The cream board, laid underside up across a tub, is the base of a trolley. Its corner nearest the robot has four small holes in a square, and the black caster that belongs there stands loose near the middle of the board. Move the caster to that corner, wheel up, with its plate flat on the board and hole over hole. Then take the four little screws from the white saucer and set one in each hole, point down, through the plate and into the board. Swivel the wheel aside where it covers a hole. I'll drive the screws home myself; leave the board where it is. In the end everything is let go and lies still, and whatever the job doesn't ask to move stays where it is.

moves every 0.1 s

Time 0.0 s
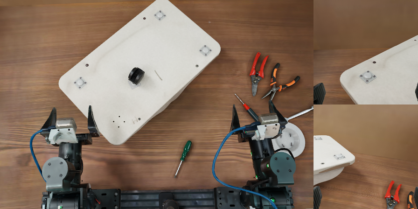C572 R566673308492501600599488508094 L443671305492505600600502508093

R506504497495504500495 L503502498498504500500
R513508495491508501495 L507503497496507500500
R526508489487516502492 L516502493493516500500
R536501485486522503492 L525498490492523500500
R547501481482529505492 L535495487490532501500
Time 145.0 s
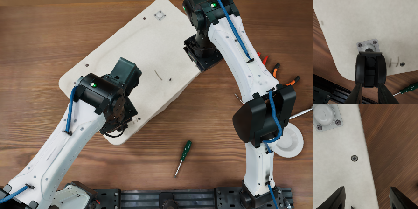C572 R532682341504600499554497416045 L474677297496600506584500555016

hold
hold
hold
L501500500500503500500
L500502500499504500500
L500504501498505501500
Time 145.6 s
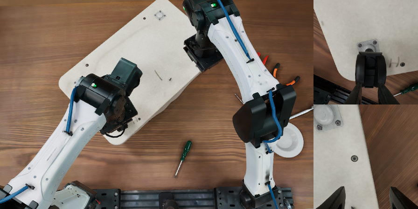C572 R532682341504600499554497416045 L474677297496600506584500554016

L499506501497506501500
L499508501497506502500
L499508501496505502500
L499508501496504502500
L499508501497503502500
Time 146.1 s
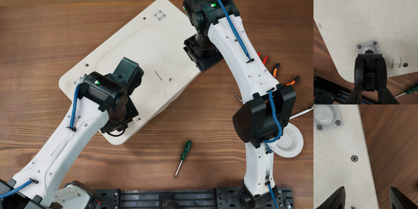C572 R532682341504600499554497416045 L474679297494600503586503550016

L499507501497502501500
L499507501497502501500
L499507501497502501500
L499506501
L500506501
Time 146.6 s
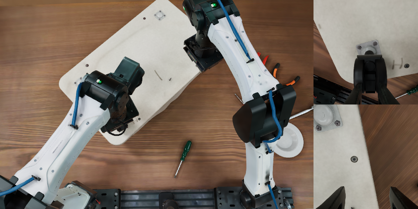C572 R532682341504600499554497416045 L474680297494600502587504549016

L500505501
L499505501
L500505501
L500505500
L500505500
L499505500497505501500
L499505499497510501500
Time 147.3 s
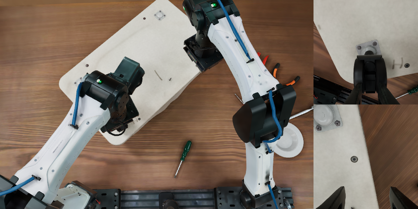C572 R532682341504600499554497416045 L474680297494600502588505547016

L498505499496519501500
L497505498495527502500
L496505498495535502500
L494505498494539502500
L493505498494542502500
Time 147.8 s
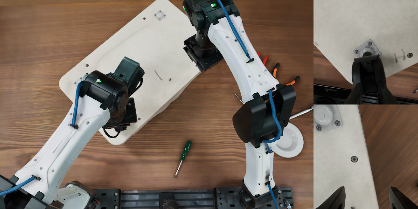C572 R532682341504600499554497416045 L474680297493600503599506513016

L493505498493543502500
L492505498493544502500
L492504499493544502500
L492504500494544501500
L493504500494544501500
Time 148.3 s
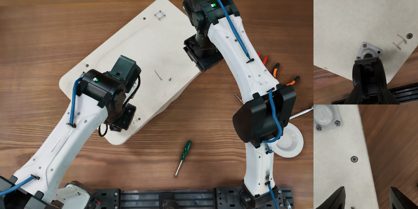C572 R532682341504600499554497416045 L473680297493600503592507461016

L493504501495544501500
L492504501495544502500
L492504501495544502500
L492504502495543502500
L492504503496540502500
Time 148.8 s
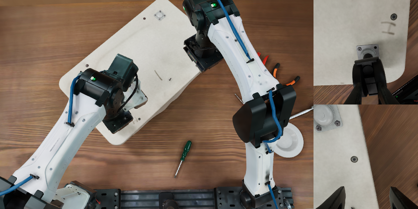C572 R532682341504600499554497416045 L472680297494600503558506419016

L493504503497538502500
L493504504497533502500
L494504504498528502500
L494504505498527502500
L494504505498528501500
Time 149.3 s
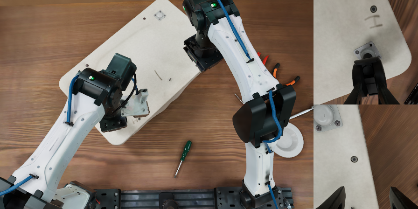C572 R532682341504600499554497416045 L471680297494600503522504403016

L495504505498527501500
L495504506499524501500
L495504505499519501500
L495504504499514501500
L495504504499508501500
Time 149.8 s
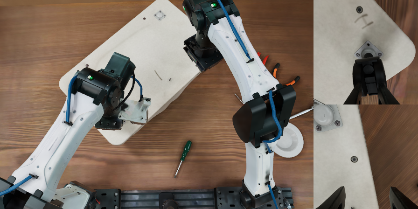C572 R532682341504600499554497416045 L470680298495600504496504400016

L496504504499504501500
L496504503
L496504503
L496504503
L496504503
L496504503
L496504503
L496501503501499500500
L496498503502499499500
L495495502503499499500
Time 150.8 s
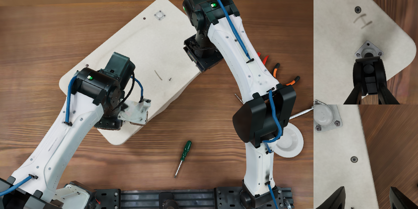C572 R532683341504600499554497416045 L470680298495600504493504400016

L496493501504499498500
L497487501507499496500
L498481499509498494500
L505485504507495491500
L513493510503491488500
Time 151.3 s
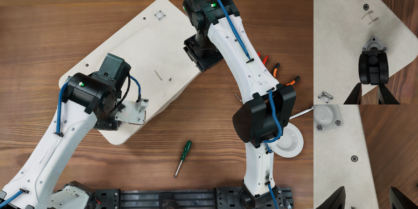C572 R532683341504600499554497416045 L470676299498599513495513401016

L526503520500484481500
L538507527498479474500
L548509531498474468500
L554509531498472465500
L554511528498470464500
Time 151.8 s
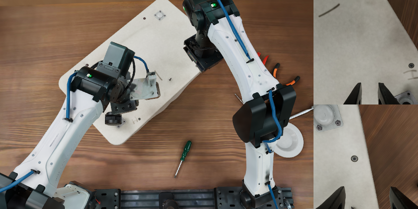C572 R532683341504600499554497416045 L485679315525593526526519405016

L553515524497470464500
L548515520497472467500
L545514516497474469500
L537513512497477475500
L530513509496480479500
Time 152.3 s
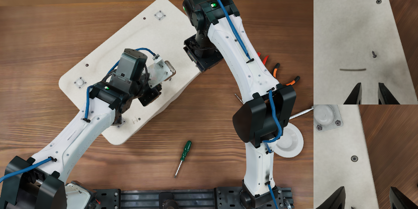C572 R532683341504600499554497416045 L504683328548574547560511421016

L522514508496484485500
L516516508497487489500
L510518505496491493500
L507518503495495496500
L504512501496498498500
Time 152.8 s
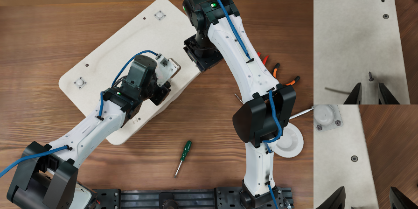C572 R532683341504600499554497416045 L510688332550569552571502429016

L503506499497499498500
L503502499
L503501499
L503501499
L503501499
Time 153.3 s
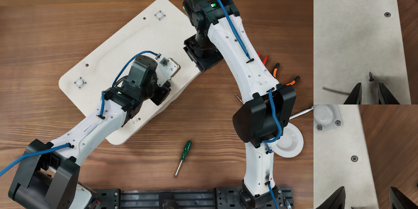C572 R532683341504600499554497416045 L510689332550569552572501430016

L502501499
L502501499
L501501499
hold
hold
L501501498
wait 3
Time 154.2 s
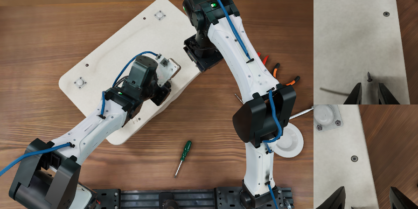C572 R532683341504600499554497416045 L510690332550570551572500430016

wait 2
L503501503501501499500
L507502506502502498500
L506506505
L504507502
L502506501499501500500
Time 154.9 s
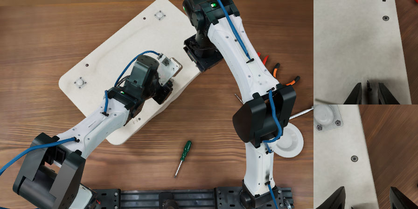C572 R532683341504600499554497416045 L512691333552568552571499429016

L501506500
L500506500499500501500
L499505500
L499503500
L499502500
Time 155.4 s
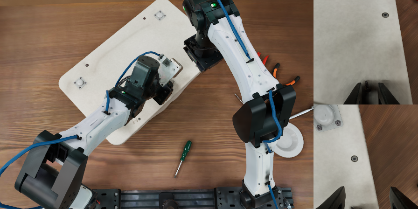C572 R532683341504600499554497416045 L513693333552568551570499429016

L499502500
L499502500
L499502500
L499502500
L499502500
L499502500
L499502500
L499502500
L499502500
L499502500
L499502500
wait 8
L500502500499500500495
L500502500499500500495
L500501499499500500494
L500501499499501500495
L500501499499501500495
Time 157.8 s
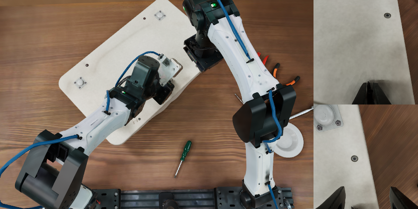C572 R532683341504600499554497416045 L512693334552568552571500430005

L500501499499501500495
hold
hold
hold
L500501499499501500506
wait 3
L499496499
L499492500501500499500
L499484501503500498500
L499478501504500497500
L499472500502502499500
L499467500501504501500
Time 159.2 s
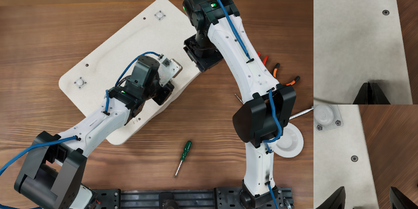C572 R532683341504600499554497416045 L512693332551571549570499429005

L499463500500507505500
L498462499500509507500
L493463495499512511500
L489465492499514513500
L485469486499518518500
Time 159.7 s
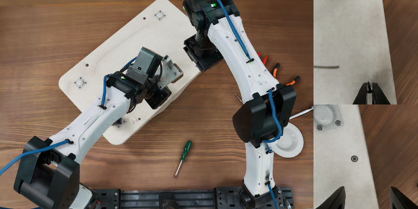C572 R532683341504600499554497416045 L506690321539588526561497421005

L481473482498521522500
L478477481499522526500
L479478482500523527500
L479480483503522527500
L478482486504521526500
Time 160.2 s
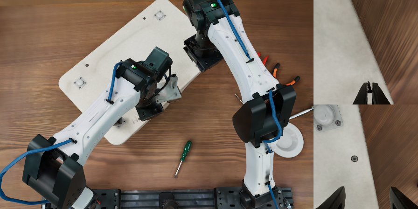C572 R532683341504600499554497416045 L495688305505600501537499407005

L479484491506518524500
L481485495506515521500
L484487501507511517500
L487488505507509514500
L490489508506506511500
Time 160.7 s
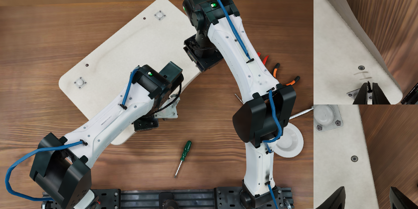C572 R532683341504600499554497416045 L486688297477597498520502402005

L491491508505505509500
L493491509505504508500
L493492509505504507500
L493493509504504507500
L492494509504503507500
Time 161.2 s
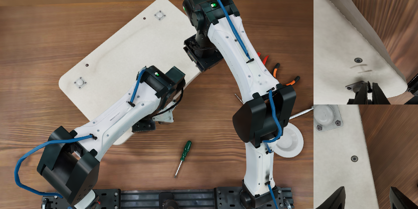C572 R532683341504600499554497416045 L482690297464593496516502401005

L493494508504503507500
L494494509504503506500
L497493509505502503500
L500492509505502501500
L501491508505502499500
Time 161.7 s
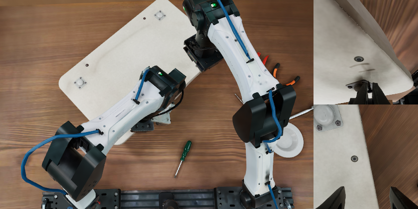C572 R532683341504600499554497416045 L479691297457590495514502401005

L502491507505501499500
L502491507505501499500
L502491507505501499500
L502491506504501498500
L503491506504501498500
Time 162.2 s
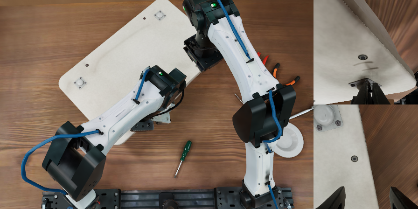C572 R532683341504600499554497416045 L479690298456590497513503401005

L502493504503501498500
L501494502
L501495501
L501496501
L501497500
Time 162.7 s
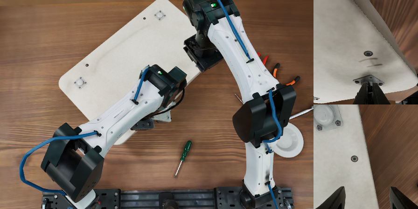C572 R532683341504600499554497416045 L480689299457590499513505401005

hold
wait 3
L497501499499499501500
L495501499498499503500
L493502499498499505500
L493503500498500505500
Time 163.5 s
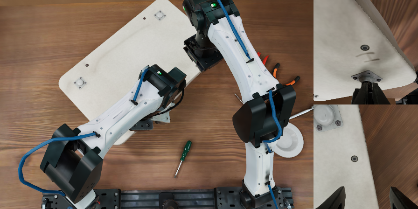C572 R532683341504600499554497416045 L479688298456590499512505401005

L493505500498500506500
L494506499497501507500
L494508500496501507500
L496509500496501506500
L497511500496500506500
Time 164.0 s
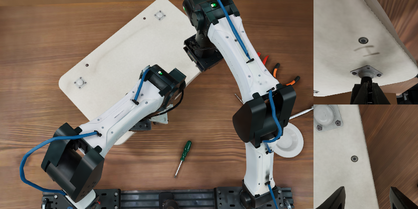C572 R532683341504600499554497416045 L477688298452588498511504401005

L497511500496500505500
L498510501497500505500
L498509500497500504500
L498509500497500504500
L499509500497500503500
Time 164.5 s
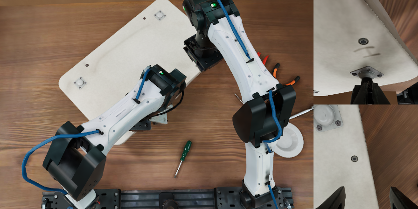C572 R532683341504600499554497416045 L476688298450587498511503401005

L499509500497500503500
L499507500497500503500
L499504500
hold
hold
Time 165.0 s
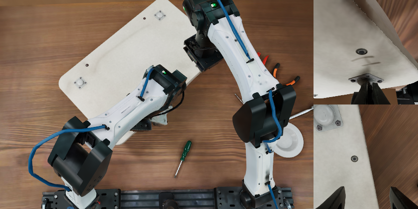C572 R532683341504600499554497416045 L476690298448585495510501401005

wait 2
L500501501
L501501501
L501502501
L501503501
L500504500
L500504500499500501500
L500505500
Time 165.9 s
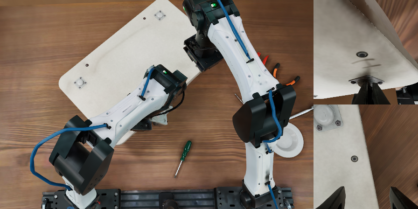C572 R532683341504600499554497416045 L476691298447585494510500401005

L500506501
L501505501
L501505501499500501500
L501505501
L501503501
